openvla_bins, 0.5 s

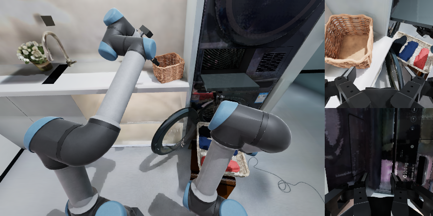R 328 -94 896, -1 -86 51, 3 51 86, 40. L -43 -260 802, 55 36 75, 44 64 -63, 85. Camera 723, -3 -69 -72

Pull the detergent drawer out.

120 103 188 130 129 128 180 128 128 128 128 128 128 255
